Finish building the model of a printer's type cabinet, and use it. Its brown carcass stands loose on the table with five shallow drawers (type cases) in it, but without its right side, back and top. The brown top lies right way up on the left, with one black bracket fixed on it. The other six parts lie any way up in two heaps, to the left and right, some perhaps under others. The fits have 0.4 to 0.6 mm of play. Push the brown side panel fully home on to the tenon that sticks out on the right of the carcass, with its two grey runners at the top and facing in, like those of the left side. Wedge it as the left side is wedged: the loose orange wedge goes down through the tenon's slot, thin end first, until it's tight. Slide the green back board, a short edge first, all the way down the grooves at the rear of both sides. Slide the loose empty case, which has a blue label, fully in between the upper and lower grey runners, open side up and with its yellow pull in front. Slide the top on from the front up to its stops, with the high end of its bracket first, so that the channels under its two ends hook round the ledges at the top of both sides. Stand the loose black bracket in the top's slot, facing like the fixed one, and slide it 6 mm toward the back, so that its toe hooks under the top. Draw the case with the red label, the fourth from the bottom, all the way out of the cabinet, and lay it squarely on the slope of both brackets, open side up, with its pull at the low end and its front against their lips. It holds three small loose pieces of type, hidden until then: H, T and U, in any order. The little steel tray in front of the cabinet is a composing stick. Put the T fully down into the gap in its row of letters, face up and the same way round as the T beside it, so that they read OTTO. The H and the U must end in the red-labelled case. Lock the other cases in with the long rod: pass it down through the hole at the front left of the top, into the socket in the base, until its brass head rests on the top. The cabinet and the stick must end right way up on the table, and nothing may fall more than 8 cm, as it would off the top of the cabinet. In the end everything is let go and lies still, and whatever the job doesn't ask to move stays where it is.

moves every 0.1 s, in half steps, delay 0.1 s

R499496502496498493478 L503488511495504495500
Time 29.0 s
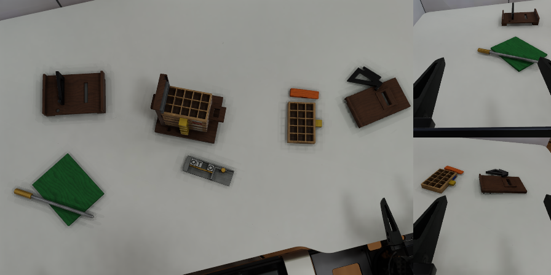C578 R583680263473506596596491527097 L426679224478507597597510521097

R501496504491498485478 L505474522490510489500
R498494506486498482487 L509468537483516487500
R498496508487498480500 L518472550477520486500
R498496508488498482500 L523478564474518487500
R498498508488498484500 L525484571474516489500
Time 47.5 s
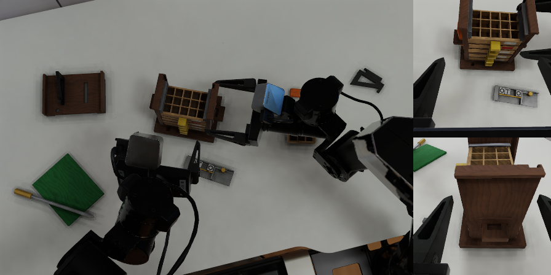C578 R501686299403516517518501598084 L483672283518554582598491484097

R540496496498500491500
R538496504495500480500
R534494511492498469500
R530486518494496467460
R530486520493496469460
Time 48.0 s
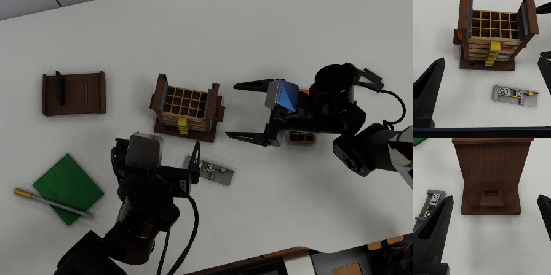C578 R510687299407535514516503599078 L483672283518554582598491484097

R532496521492496467460
R531504523493496465475
R533504525493498465487
R535506524493498463500
R538508522493496463500
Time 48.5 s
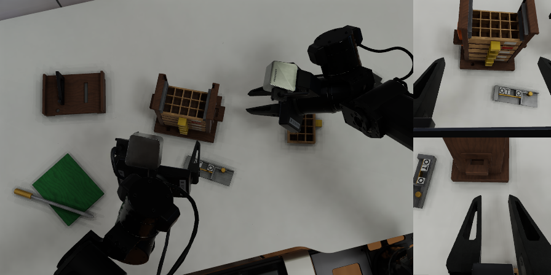C578 R518689303422562507513505599028 L483672283518554582598491484097

R538506522493496463500
R539508525493498463500
R541510525494498466500
R545512524494496466500
R548512523495496464500
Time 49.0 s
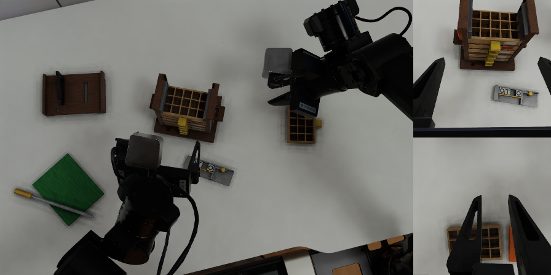C578 R529691307446584501512507599028 L483672283518554582598491484097

R546510522496496466500
R538508520497496472500
R533508517497498479500
R518506511499500489500
R514506508499500489500
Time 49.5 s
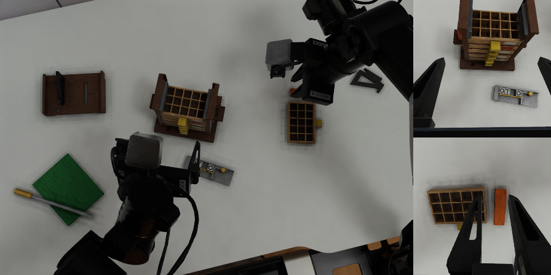C578 R538694311468595497510507599028 L483672283518554582598491484097

R517506506499500487500
R515508506499498487500
R513508505499498489500
R513508505499500489500
R515508506499500489500
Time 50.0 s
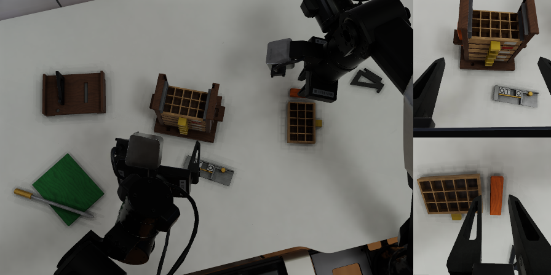C578 R542695312477597496511507599027 L483672283518554582598491484097

R513506505501498490500
R509504506
hold
hold
hold
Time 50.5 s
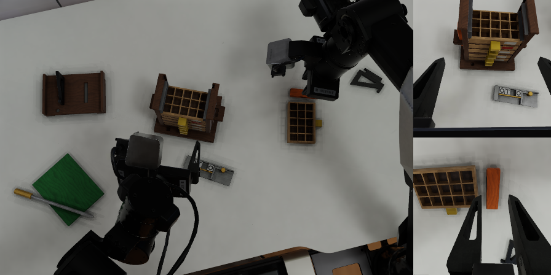C578 R544696313482598495510506599027 L483672283518554582598491484097

R498516499
R495528497
R493534494
R495520495
R495516497
R496516499
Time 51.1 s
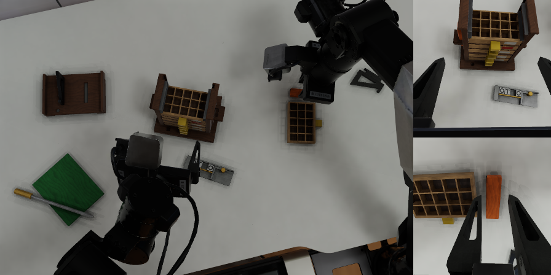C578 R543701313483598495510506599027 L483672283518554582598491484097

R497518497
R497518497
R497518497
R497516497
R497512497
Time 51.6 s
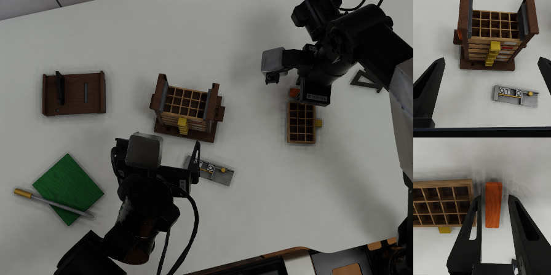C578 R543705313483598496510506599027 L483672283518554582598491484097

R499508498
R499504498
R499504498500500500472
R498502499502500501472
R498502499502500501485
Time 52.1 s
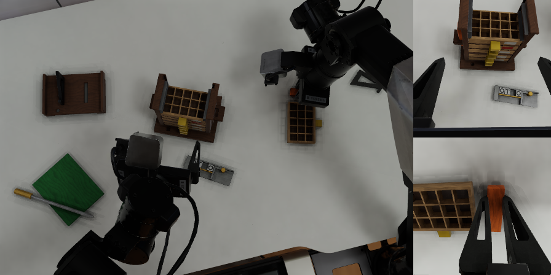C578 R543706313483598496510506599015 L483672283518554582598491484097

R498500499500500500486
R498500499500500500486
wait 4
R500490500
R500478500
R499470502
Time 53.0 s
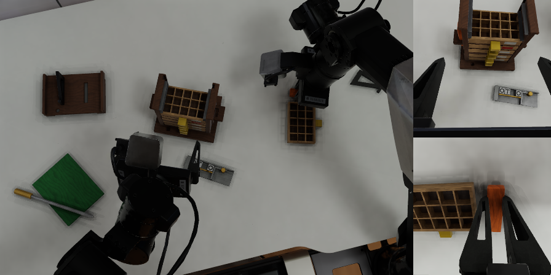C578 R542706312483598496510506599015 L483672283518554582598491484097

R499468504
R503464503501504502490
R508462502501508502490
R521470497499522502490
R531478493501536502490
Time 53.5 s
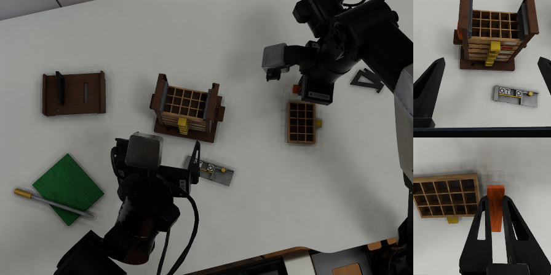C578 R543699312483598496515507599015 L483672283518554582598491484097

R540488488499540502490
R545494487500538500490
R547496487500538500490
R545498487500538500490
R547500485501538498490
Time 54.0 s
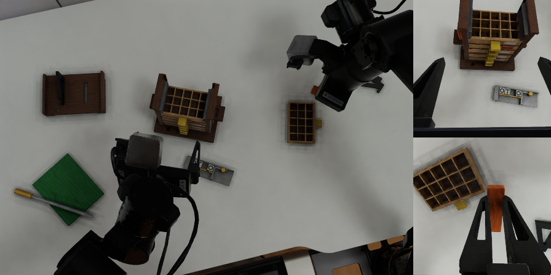C578 R552697310481598501547508588015 L483672283518554582598491484097

R547502485503538497490
R546504481503538497490
R546504481503538497490
R545508479503538497490
R541510478503536497490
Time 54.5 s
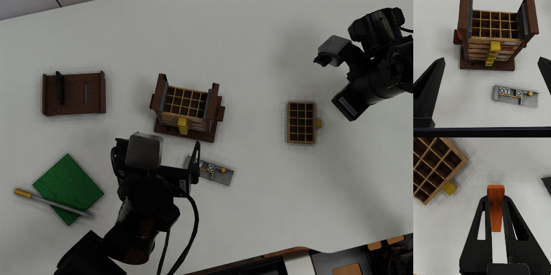C578 R562699306486599508574505567015 L483672283518554582598491484097

R527506482502522499490
R521508485502518499490
R518512488505518497490
R518514486505516497490
R514510487502514499490
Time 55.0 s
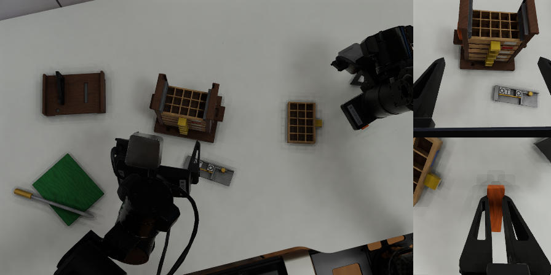C578 R568702303490599513586502551015 L483672283518554582598491484097

R510510492502508499490
R505512497
R502514499
R502514499
R502512499
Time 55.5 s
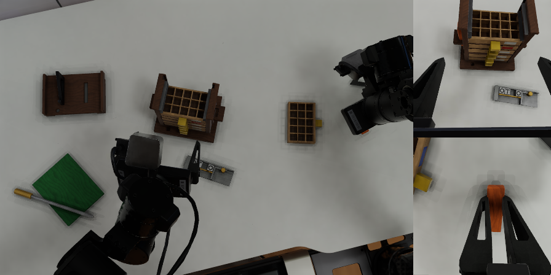C578 R569705302491598515588501547015 L483672283518554582598491484097

R502506499
hold
hold
hold
R502500501500500500521
R502500501500500500521
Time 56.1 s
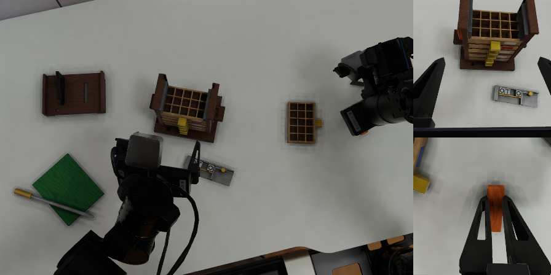C578 R569706302491598515588501547016 L483672283518554582598491484097

R502500501500500500517
hold
hold
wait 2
R501484498
R501468498
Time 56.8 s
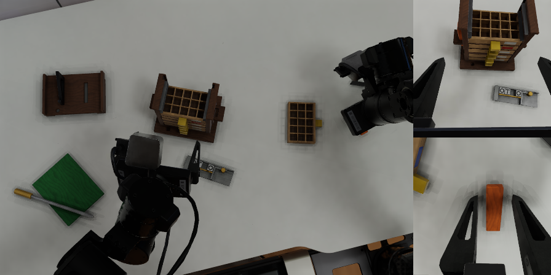C578 R570706301491599515588501547035 L483672283518554582598491484097

R501458498
R500456500500500500500
R496472499486498496492
R491486504477498492492
R488492513471498486495
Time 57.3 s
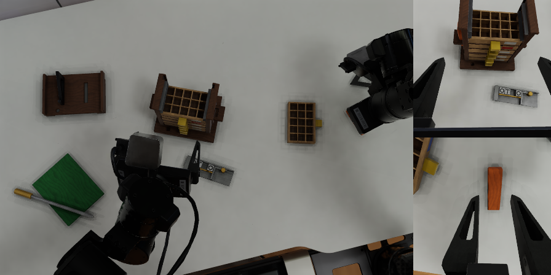C578 R570698300493599508588502547030 L483672283518554582598491484097

R487490517469498484500
R491490520473498483500
R495496519476498481500
R497500512487498488500
R496502507
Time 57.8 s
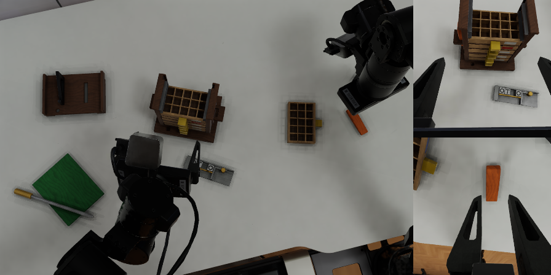C578 R569697303507599485588501547028 L483672283518554582598491484097

hold
R498494499
R498494501
R498496501
hold
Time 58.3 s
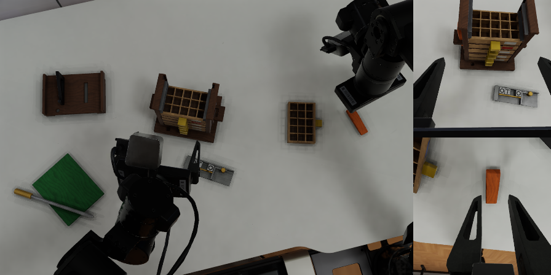C578 R569697303508598484588501548028 L483672283518554582598491484097

hold
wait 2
R501516496
R502528494502502501500
R502532492
R502522494502502501500
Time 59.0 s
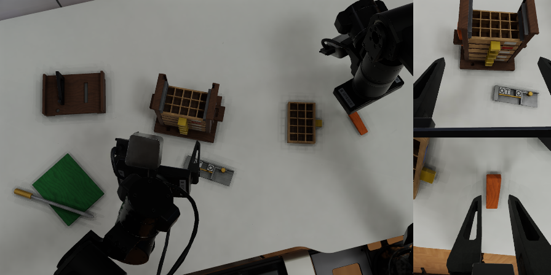C578 R569700303508599485588500547028 L483672283518554582598491484097

R501518496
R503516497
R503518497
R503518497
R503518497
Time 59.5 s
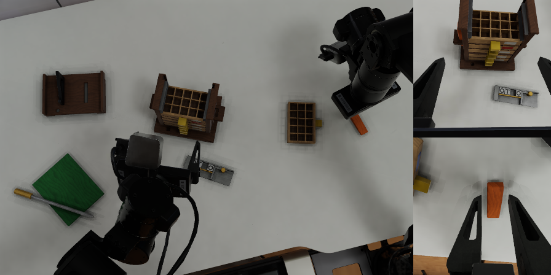C578 R569704302507599486589500546028 L483672283518554582598491484097

R505516497
R502510499
R502506499
R502504501500500500472
R502502501498500499472
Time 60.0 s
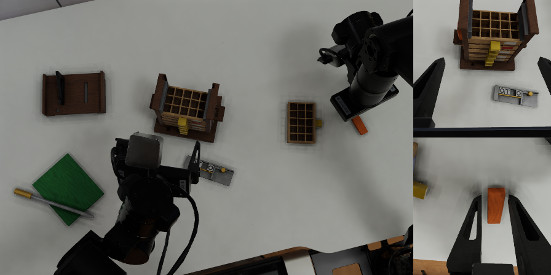C578 R569706302508599486589500546021 L483672283518554582598491484097

R502502501500500500485
R502502501500500500486
R502502501500500500486
hold
hold
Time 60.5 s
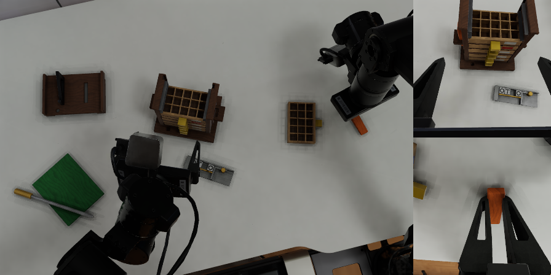C578 R569706302508599486589500546015 L483672283518554582598491484097

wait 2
R500488500
R501476502
R499470502
R499470504
R485474502506498508490
R471474501512492516490
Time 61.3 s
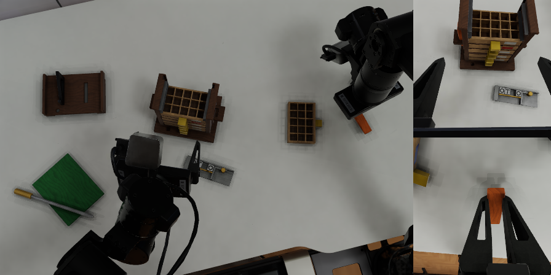C578 R569702302507599485589500546015 L483672283518554582598491484097

R456474501518486525490
R449474497521484530490
R447474497521484530490
R448476495520484528490
R448478495520484528490
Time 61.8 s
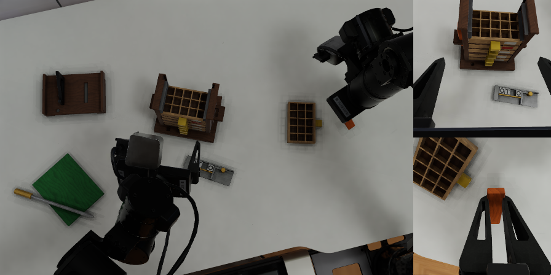C578 R559696302487599500582511557015 L483672283518554582598491484097

R448480493522484528490
R451480491520484528490
R449480491520484528490
R450480493519484530490
R451480491521484530490
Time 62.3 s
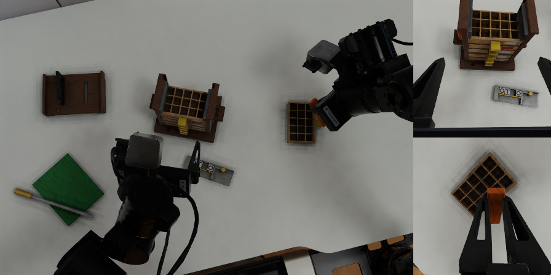C578 R546692302462592514570518570015 L483672283518554582598491484097

R453480492521486530490
R451480489521484530490
R451482491522484528490
R451482489520484528490
R451482489520484528490
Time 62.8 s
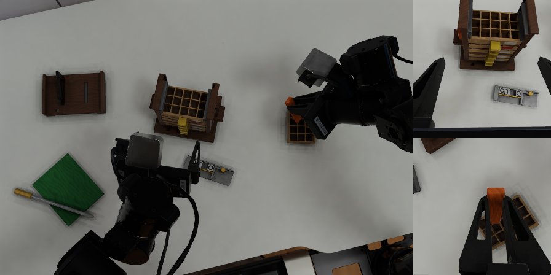C578 R535687301438575523555520581015 L483672283518554582598491484097

R451482489520484528490
R451484489520484528490
R451484489520484528490
R451484491518484527490
R451484491518482527490
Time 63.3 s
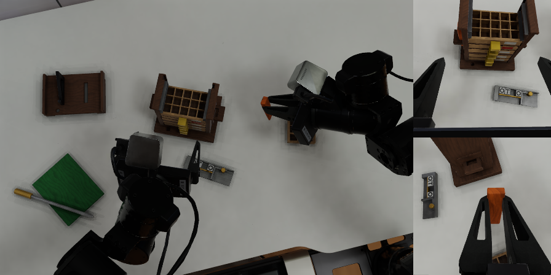C578 R523682300419553526539515591015 L483672283518554582598491484097

R451488491518482527490
R453488492518484527490
R453490492516484525490
R456492493515486521490
R466498495511490513490
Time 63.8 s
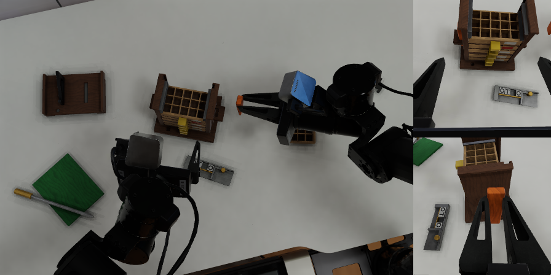C578 R511677299406528522524506597015 L483672283518554582598491484097

R474506495507490512490
R476508496505492512490
R480514497504494507490
R485514496503496505490
R488514497
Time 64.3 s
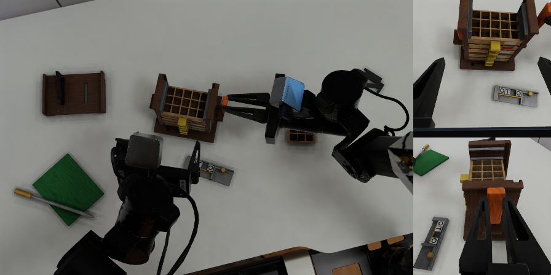C578 R506677299403518518518501598015 L483672283518554582598491484097

R490516499
R490518499
R492514500
R494508498
R497502497
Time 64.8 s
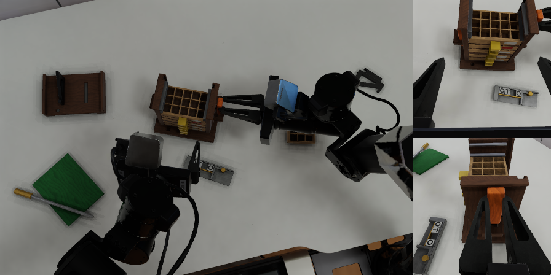C578 R504680299403517517518500598015 L483672283518554582598491484097

hold
hold
R496506499498500499508
R494512498
R494512498
R496510499
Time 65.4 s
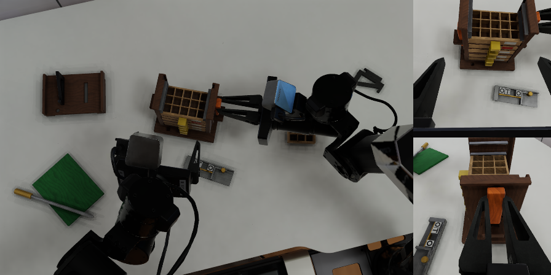C578 R504681299403517517518501598016 L483672283518554582598491484097

R498508499
R500508500
R501510498
R501508498
R501508498
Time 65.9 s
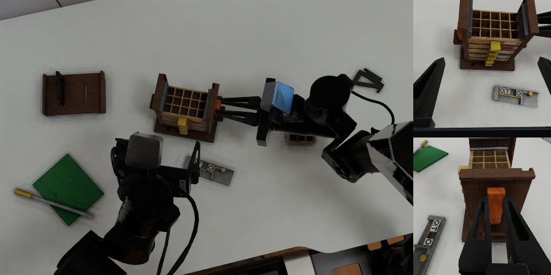C578 R503683299403517517518501598016 L483672283518554582598491484097

R500508500
R502510501
R502512501
R499514498
R499516498
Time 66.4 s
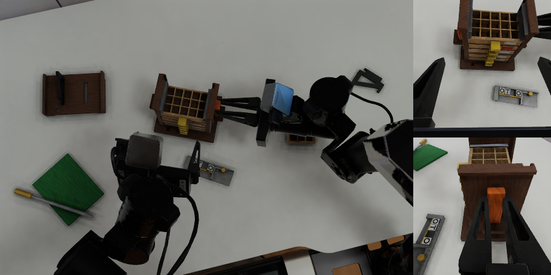C578 R503684299403517517518501598016 L483672283518554582598491484097

R499518498
R498518499
R500518500
R498516499
R498514499
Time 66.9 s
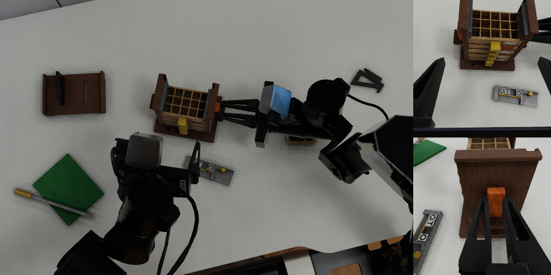C578 R503687299403517517518501598016 L483672283518554582598491484097

R501512498
R501510498
R502512499
R502512499
R502514499
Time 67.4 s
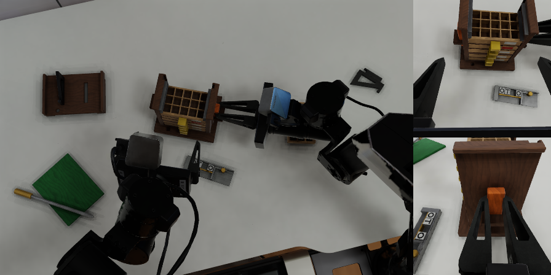C578 R503689299403516517518500598016 L483672283518554582598491484097

R502516499
R500500500500500500500
hold
hold
hold
R498502499498500499490 L485506496493486496460
